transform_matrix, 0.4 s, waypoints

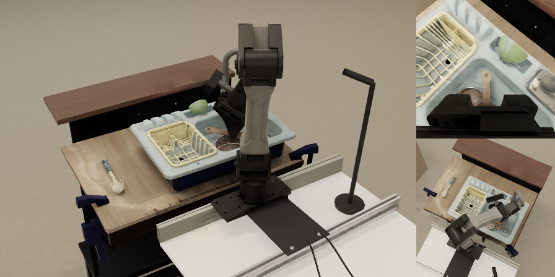R 228 -90 61, 33 33 -89, 69 -73 -2, 18. Camera -832 593 911, 72 -40 -57, -49 -87 0
matrix: 0.649 0.687 0.327 0.228 0.603 -0.726 0.329 -0.090 0.463 -0.016 -0.886 0.061; gripper: 0.018

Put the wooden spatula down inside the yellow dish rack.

matrix: 0.698 0.637 0.328 0.210 0.580 -0.771 0.262 -0.066 0.420 0.007 -0.907 0.126; gripper: 0.000
